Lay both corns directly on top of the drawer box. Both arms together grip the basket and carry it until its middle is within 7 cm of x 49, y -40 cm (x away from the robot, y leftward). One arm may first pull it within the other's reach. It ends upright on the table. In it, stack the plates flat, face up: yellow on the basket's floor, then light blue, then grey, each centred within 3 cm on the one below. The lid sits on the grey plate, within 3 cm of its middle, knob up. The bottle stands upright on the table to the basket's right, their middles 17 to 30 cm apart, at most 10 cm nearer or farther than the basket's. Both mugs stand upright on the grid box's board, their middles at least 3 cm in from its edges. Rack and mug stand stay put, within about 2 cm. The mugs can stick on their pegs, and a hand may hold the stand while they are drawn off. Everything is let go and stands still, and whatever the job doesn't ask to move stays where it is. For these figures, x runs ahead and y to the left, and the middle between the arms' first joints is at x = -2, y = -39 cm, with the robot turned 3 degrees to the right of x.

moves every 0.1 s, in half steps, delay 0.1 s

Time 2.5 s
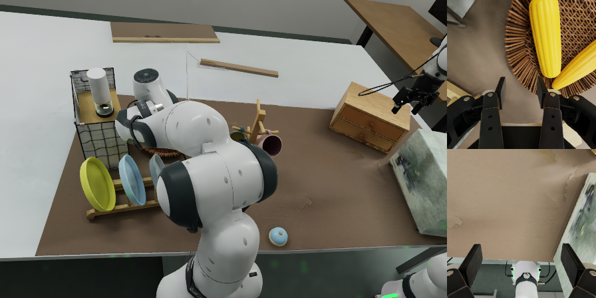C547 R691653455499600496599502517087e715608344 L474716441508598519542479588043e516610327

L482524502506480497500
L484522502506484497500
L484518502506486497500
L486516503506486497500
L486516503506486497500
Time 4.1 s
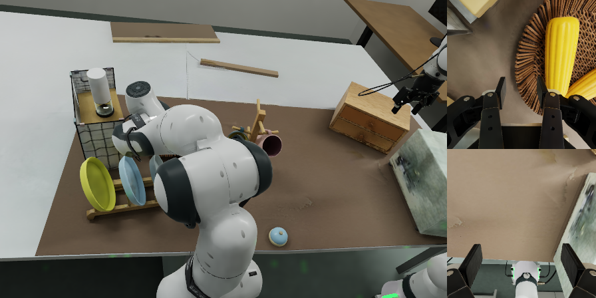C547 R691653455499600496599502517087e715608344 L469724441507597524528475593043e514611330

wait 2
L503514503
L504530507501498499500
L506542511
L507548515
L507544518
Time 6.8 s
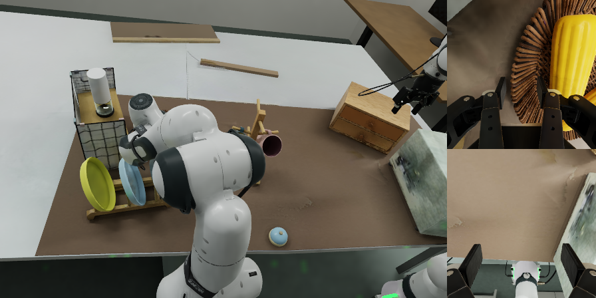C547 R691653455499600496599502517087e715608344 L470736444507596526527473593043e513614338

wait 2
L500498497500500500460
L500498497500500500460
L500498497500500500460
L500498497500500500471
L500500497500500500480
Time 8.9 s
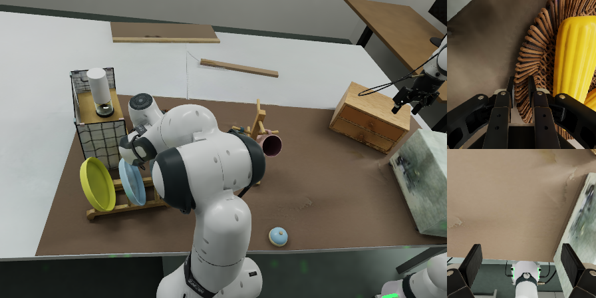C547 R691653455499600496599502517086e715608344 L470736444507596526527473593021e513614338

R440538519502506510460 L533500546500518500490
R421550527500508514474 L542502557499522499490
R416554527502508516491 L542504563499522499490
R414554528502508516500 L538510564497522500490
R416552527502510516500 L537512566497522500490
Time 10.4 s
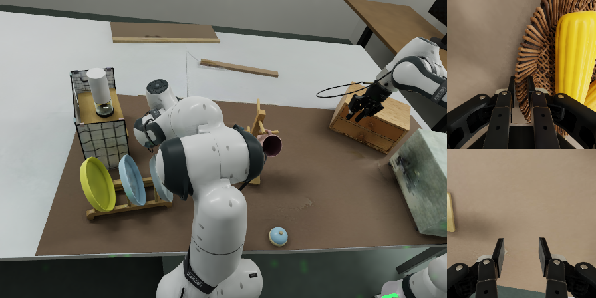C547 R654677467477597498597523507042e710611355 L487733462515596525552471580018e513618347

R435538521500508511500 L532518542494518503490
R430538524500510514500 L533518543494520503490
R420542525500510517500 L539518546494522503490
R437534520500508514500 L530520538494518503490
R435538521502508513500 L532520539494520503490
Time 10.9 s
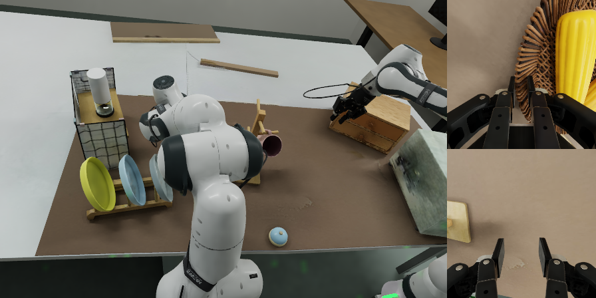C547 R644684471471596499596529504042e708613359 L493733467518596523558471576018e514620349

R431540522500510514500 L533520538494520503490
R420544525502510516500 L539520540494522506490
R437536520499508513500 L530520535494518506490
R434538520499508513500 L533520535494520506490
R430538524500510514500 L536520535494522506490
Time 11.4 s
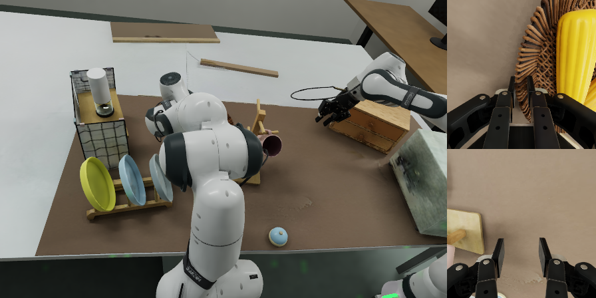C547 R631693474465594501594535501042e704616365 L500733472520596522566471569018e514622353

R418540530502510516500 L540520536494524506490
R434530525500508514500 L532520531494518503490
R431534525500508514500 L534522530494518503490
R427534530500508514500 L534522530496520504490
R417538534500510517500 L540522533494522506490
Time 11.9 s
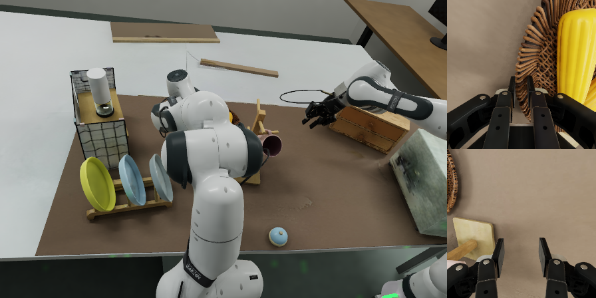C547 R621700477459591503591541498042e701619369 L506733475522596520572470563018e515624355

R430528530499508513500 L533520529494518506490
R428532531500508514500 L536520529494520506490
R424534535499508516500 L537522528494520506490
R414538537500510517500 L542522529494522506490
R431530531500508514500 L533522526496518504490
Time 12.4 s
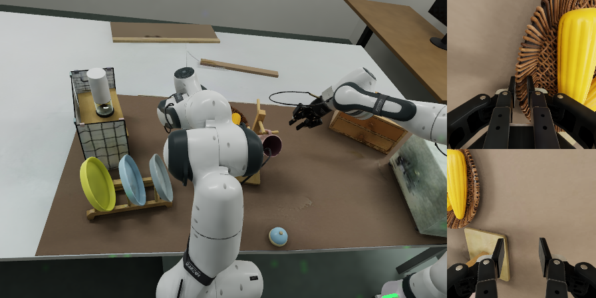C547 R609707481453588505588547495042e698624375 L514733478524596517577471556017e516625357

R427532532500508514500 L519522521497514506490
R423534534499508516500 L506522517497508506490
R414536537500510517500 L499522513496506507490
R430528532500508514500 L497522511496506507490
R426532534499508516500 L497522511494506506490
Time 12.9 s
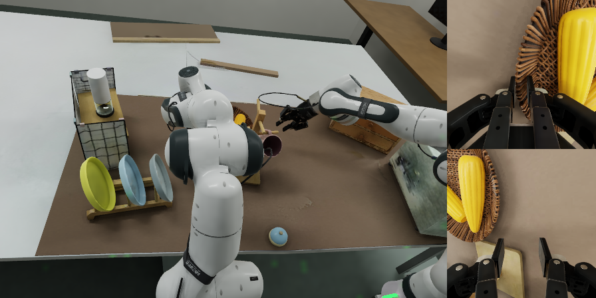C547 R597715484447585507584553492042e693631382 L517733480524596517580471552017e516627359

R424532535499508516500 L499522510496504504490
R424532535499510516500 L499520507
R428530534500508514500 L501516504
R435526529500508514500 L501510501
R445520528499508513500 L503506500
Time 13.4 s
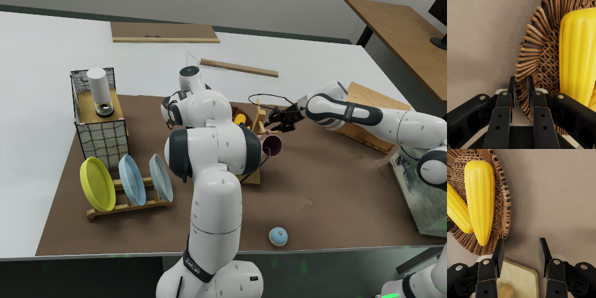C547 R586722488442581509581558489042e688638387 L516735481523596515582473551018e516628361

R454512525500506511500 L503506500
R461508523499506510500 L503506500
R465504522500506508500 L503504500
R468502519500506508500 L503504500
R469504518500506508500 L503506500
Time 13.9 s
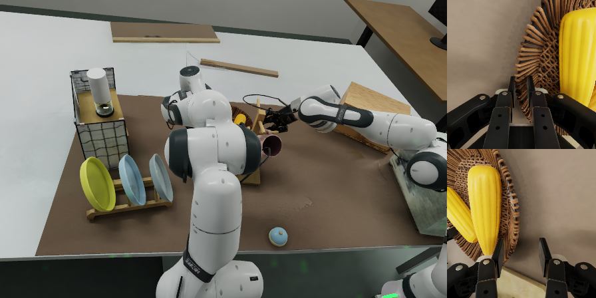C547 R581726490440579510578561488042e685644390 L516735481523596515582473550018e516629361

R469504515500504508500 L503506500
R472504515499504507500 L504506499
R476500513499504507500 L504506499
R482498513500504506500 L504506499
R485496510500504506500 L504504499
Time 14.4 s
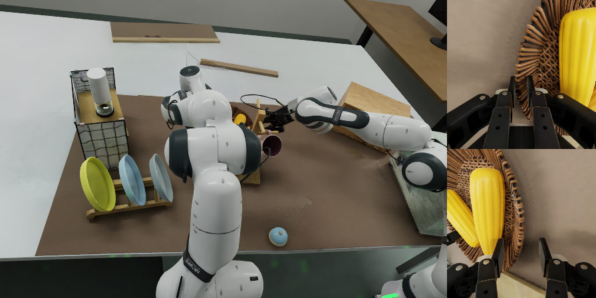C547 R578728491438578511577563487042e684647391 L516735481523596515582473550018e516629361

R489494509499504504500 L504506499
R487494507 L504506499
R487494507 L504506499
R489496506 L503504500
R493498504 L504506499
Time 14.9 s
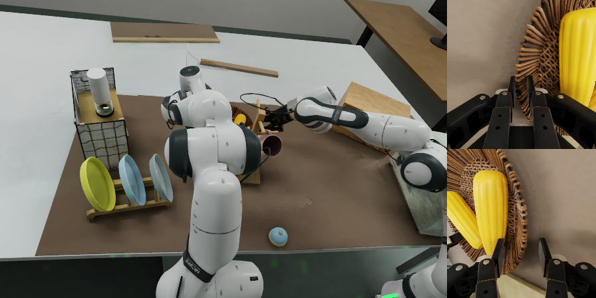C547 R577727492438577511576563486042e683648391 L516735481523596515582473550018e516629361

L504506499
L504506499
L504506499
L504506499
L504506499
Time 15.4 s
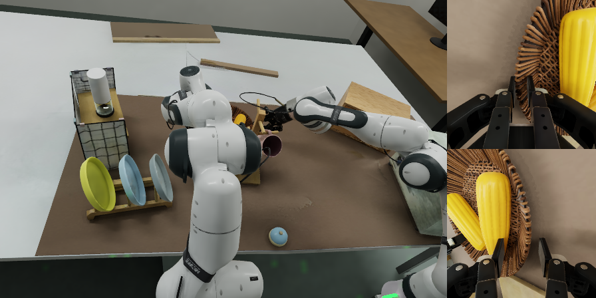C547 R576727493437577511575564486042e683649392 L516735481523596515582473550018e516629361

L504504499
R494512500500498500500 L504506499499498501518
R484526502500496500500 L504506499499498501518
R477536503 L503506500500498497518
R475540506501494499500 L501504501503496494513
R476536508503492500500 L497494506506494491500
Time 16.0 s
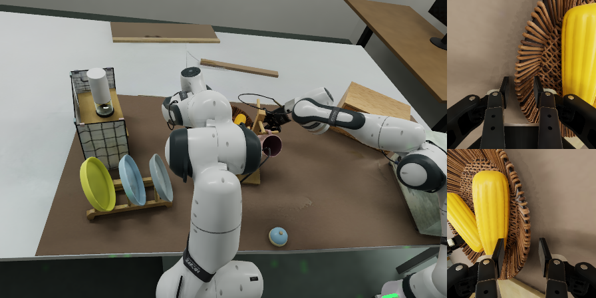C547 R574730493437577511575564485042e682651392 L517737481522597513583474550035e516629362

R480530512503492500500 L496486507508494489500
R487520510504494499500 L496486507508494489500
R492514509504494499500 L494486509511496486500
R492514506503494497500 L496486510514496483500
R490514504503494497500 L495486511517496480500
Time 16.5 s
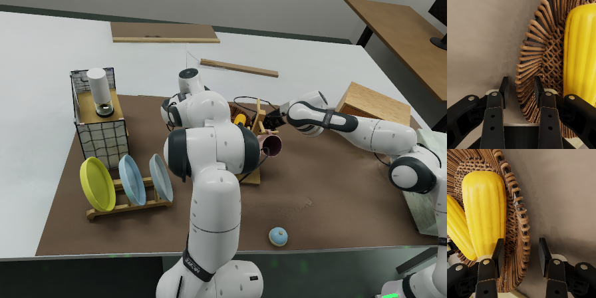C547 R570734494436576510575565486042e679656394 L517738481526595514581470551036e515630362

R492514503503494497500 L495486511517496483500
R496512501503494497500 L495484511519496480500
R500510503503494494500 L496484513522496474500
R503506503503494494500 L496484510519496480500
R504504501503494494500 L492486506515494487500
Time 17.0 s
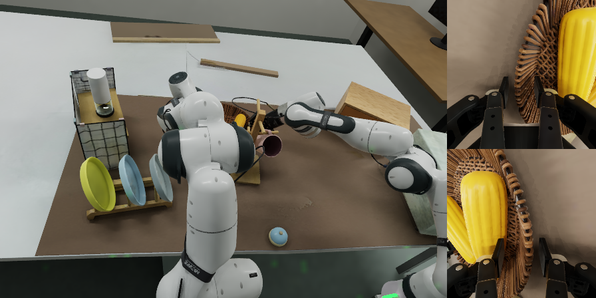C547 R569736494435575510574566486042e678659395 L518738482536591519577459549036e512630362

R506506500503494494500 L492484506513494493500
R508506500503494494500 L497482506511496494500
R507506498501494496500 L497482506510496496500
R504504499 L494482506510496496500
L493484502506496497500
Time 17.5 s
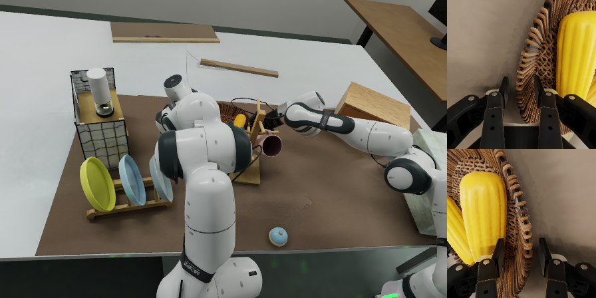C547 R569736494436576510575565488042e678659395 L517738483539589523575455548036e511630361

L494486497
L497486494
L501490496
L504494496
L503498497
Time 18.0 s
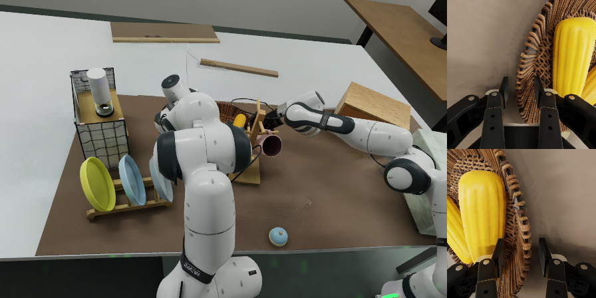C547 R569736494437577509576564489042e678659395 L516736483540588525574453548036e510629360

hold
hold
hold
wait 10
R501500499500500500460 L499502501500500500464
R501500499500500500460 L499502501500500500464
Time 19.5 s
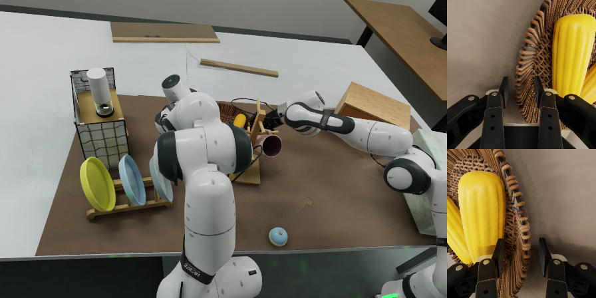C547 R569736494437577509576564489042e678659395 L517736483540588525574453548036e510628360

R500500500500500500460 L499502501500500500464
R500500500500500500476 L500502503500500500478
R499498499500500500486 L501502501500500500484
R499498499500500500486 L501504501500500500484
R499498499500500500486 L501504501500500500484
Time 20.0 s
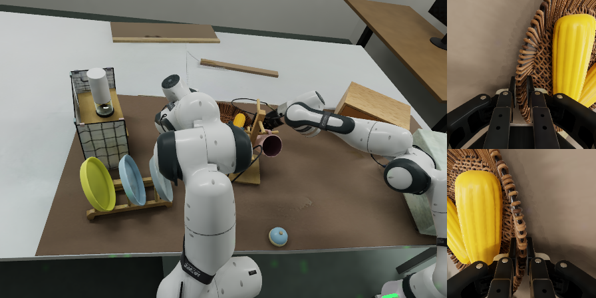C547 R569737494437577509576564489013e678659395 L516736483540588525574453548017e510628360

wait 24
R501488499 L503492503
R503476500 L506480503
R510460504 L513464507
R519446507 L521448512
R536434515499502499490 L539434518
R550428517 L554422519497502500490
R563426522 L568416521
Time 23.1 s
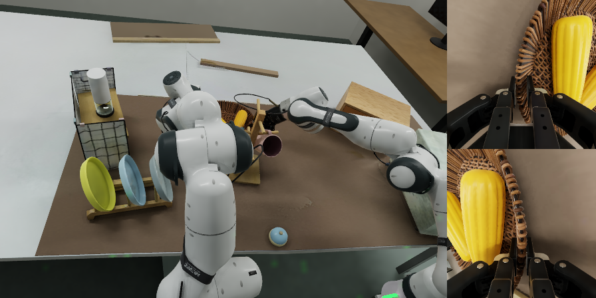C547 R572730497436576510575565489012e680657395 L518731486540588527573452548017e511628360

R573426523499502499490 L575412523496504501490
R580432521 L582414524494506503490
R584436523 L587418522494506503490
R587442522 L591424521494504503490
R590446522 L592428522494504503490
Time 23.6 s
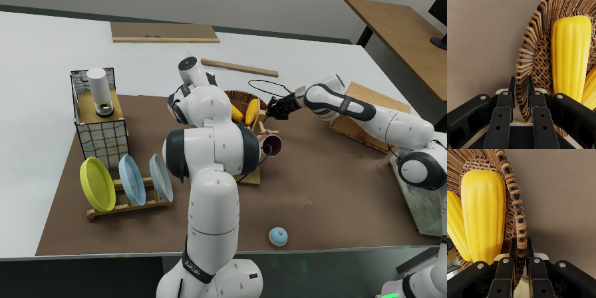C547 R585716503436576511575565488012e687650395 L531719493541587528573451547017e515628361

R590452522 L594434521494504503490
R587456522 L591436521494504503490
R564470514 L568450513493504504490
R564472512 L568452510493504504490
R565472513 L569450509493502504490
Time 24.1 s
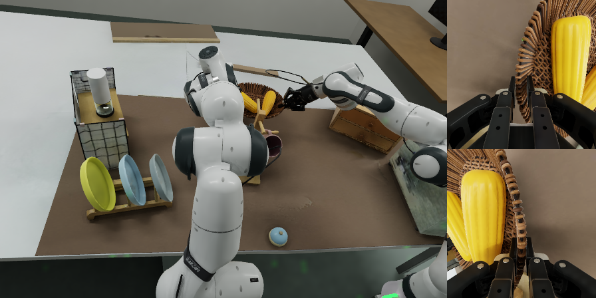C547 R600706509437577511576564487012e694645394 L547709499541587528573450547017e520629363

R554478508 L558456503494502503490
R564472509500496503490 L568452502494502503490
R569468509 L575448500494500503490
R558474506 L564452497496500504490
R564470506500494503490 L569448495496498504490
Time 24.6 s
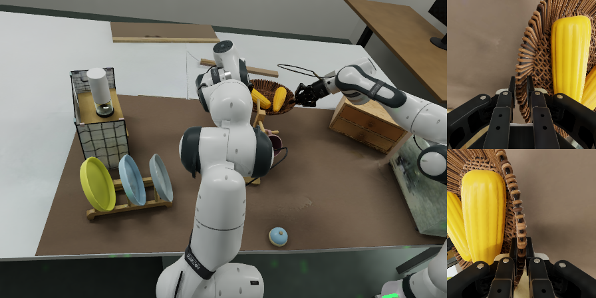C547 R612701512438577510576563488012e699642394 L558703501541587528573451547017e524631364

R568468502500492503490 L573446490496498504490
R555474500500494503490 L562452488496498504490
R561472497500492503490 L568450482496496504490
R562470493501490504490 L572448475496494504490
R552474492501490504490 L560452475497494506490
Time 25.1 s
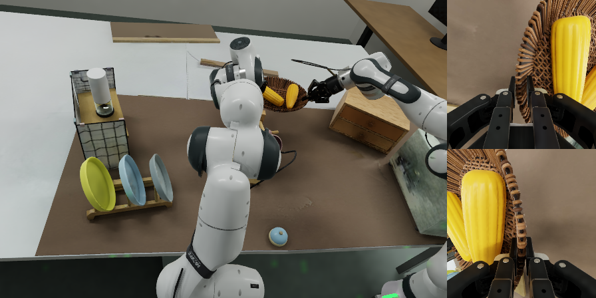C547 R625695513438578508577563489012e704639393 L571698501541587528571450549017e528631364

R555470483501488504490 L566448463497492506490
R558468478501486504490 L568446455497492506490
R548472477501488504490 L557450455499492507490
R549474467501486504490 L560452444499490507490
R547476457501486504490 L560454432500490506490
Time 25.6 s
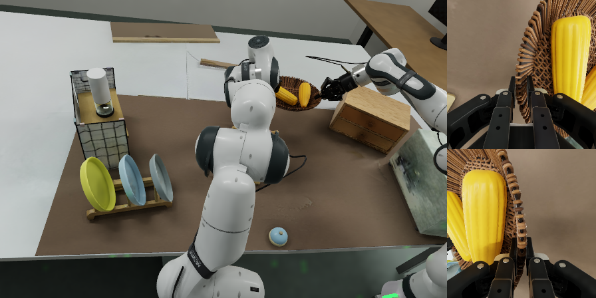C547 R637689512438578505578563492012e709636392 L585692498540587528569451553017e533629362

R539482457501486504490 L551460433500490506490
R537484447501486504490 L551462421502490507490
R536484437503484506490 L549462411502488507490
R527488440503486506490 L541466417502490507490
R526490430501486504490 L541470409502490507490
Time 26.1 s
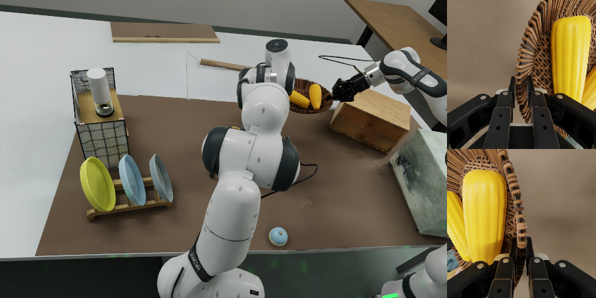C547 R647686506437578501578563497012e713631388 L595688489538588530566452558017e536624355

R524490426501486504490 L539472402503490506490
R514494433501488504490 L530476415503492506490
R514496428503488506490 L529478406503492506490
R516500421503486506490 L531480402503490506490
R511502430503488506490 L525482413503492506490
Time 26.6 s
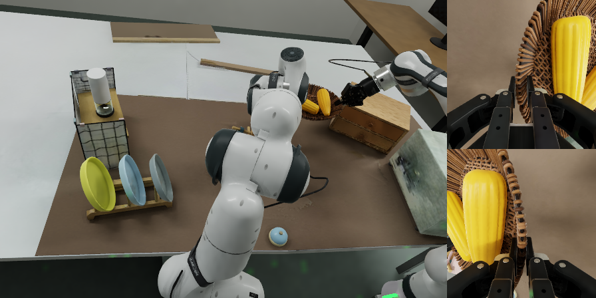C547 R654684496437578497578563501012e716624380 L603687476536588531563452562017e537617345

R511504425503488506490 L528486408503492506490
R513508421503488506490 L528490402503492506490
R507508429504490504490 L522492413503492506490
R510514423504488504490 L525498408504492504490
R511518419504488504490 L528504405504492504490
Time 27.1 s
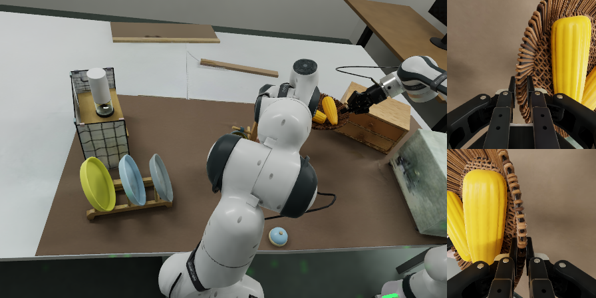C547 R659686486437578494578563505012e718619372 L609688463534588532560453565017e537613335

R507516429504490504490 L524502415504494504490
R510524426503490506490 L527510412504494504490
R509530425504490504490 L528516410506492506490
R507528435504490504490 L523516422506494506490
R506538433504490504490 L523524422507494504490
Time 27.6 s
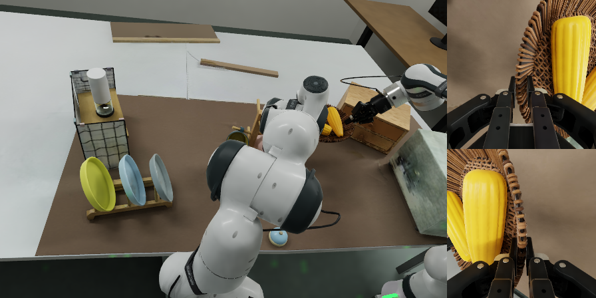C547 R662690476438578490577563508012e718615366 L614692451532589533557454568017e537610328

R503544433506490506490 L520530422506494503490
R499538443506492506490 L514524433507496504490
R495546442506492506490 L510532435507496504490
R490550441507492507490 L506538433507496504490
R488542449507494507490 L503530445507496504490
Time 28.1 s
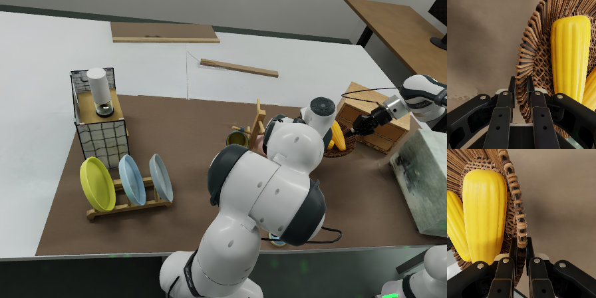C547 R665699467439578487577563511012e718613361 L618701439530589534554454571017e537609324

R479550447507494507490 L495538442507498504490
R471554447506494506490 L486542442507498504490
R468544455507494504490 L482532452507498501490
R454548456507496504490 L469536454506498503490
R443550456507496504490 L457538456506498503490
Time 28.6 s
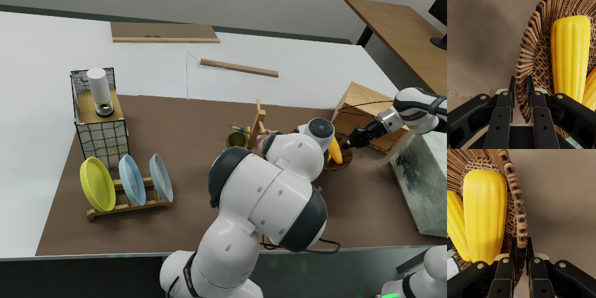C547 R664710459439577485576563514012e717612359 L617712430529589535552454572017e537609321

R447538463507496504490 L460526464506500503490
R440542464507498504490 L450530466506500503490
R432546467507498504490 L444534468507500501490
R439538474506498506490 L450526477
R437546476504498504490 L447532480
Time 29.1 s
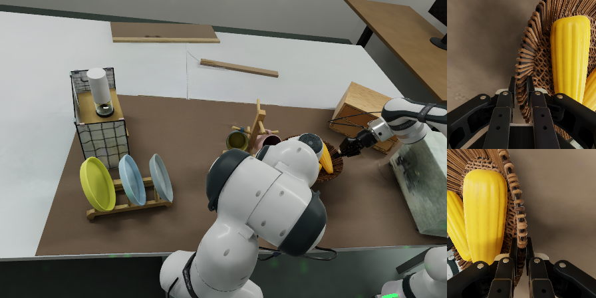C547 R655720453439578485576563515012e715612359 L609722424527589537551454573017e536608319

R439548480503498506490 L450532483
R447540485503498506490 L459524488
R456542488503498506490 L466526492
R463540492503498506490 L474524495
R470538493504500504490 L480524500
